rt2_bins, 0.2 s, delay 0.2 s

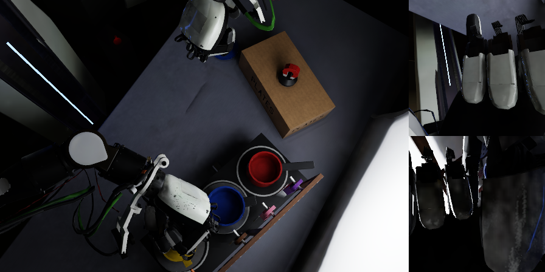R 513 -128 196, 13 -23 -97, -87 -49 0, 17, tips 45 92 67, 47 50 72, 22 74 7, 36 73 -8, 46 74 -26. L 332 274 200, -41 32 -85, -2 -94 -34, 87, tips 44 -125 68, 43 -10 73, 24 -71 8, 36 -69 -6, 50 -67 -21. Camera 542 -80 833, -16 23 -96, 82 58 0

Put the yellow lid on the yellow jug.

0 128 128 123 128 128 128 255 128 128 128 128 128 128 128 128 128 128 128 128 128 128 128 128 128 128 128 128 128 15 128 128 128 128 128 128 128 128 128 128 128 128 128 128 128
